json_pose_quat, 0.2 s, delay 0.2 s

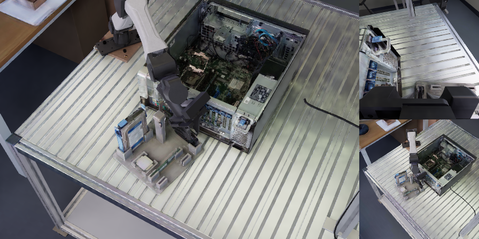R 554 6 92, 63 29 -72, 36 -93 -5, 34. Camera 1226 -387 1235, -52 27 -81, 47 88 0
{"arm": {"position": [0.554, 0.006, 0.092], "rotation": [0.093, -0.913, -0.163, -0.361], "gripper": 0.034}}

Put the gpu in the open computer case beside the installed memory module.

{"arm": {"position": [0.553, 0.006, 0.068], "rotation": [0.090, -0.923, -0.158, -0.339]}}
